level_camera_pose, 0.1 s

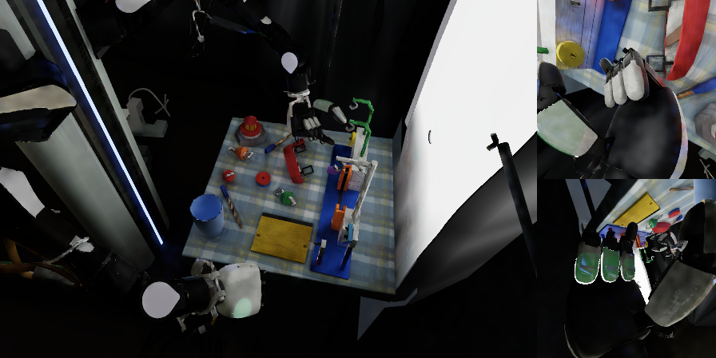R -93 702 300, -16 45 88, -93 -36 2, 65, tips 47 123 71, 58 37 85, 27 85 -4, 45 78 -12, 57 81 -32. L 194 732 728, 95 26 -17, -29 94 -19, 61, tips 35 -117 75, 39 -33 83, 18 -76 6, 34 -76 -8, 48 -75 -21. Camera 815, 0 79 61, 100 0 0
R477676325484545588407464502065t500500500i500500500m500500500r500500500l500500500 L549683432595526483471594481061t500500500i500500500m500500500r500500500l500500500

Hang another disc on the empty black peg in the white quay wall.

R477676325484545588407464502071i500501500 L544679434592538491461588474067t500501500i500499500
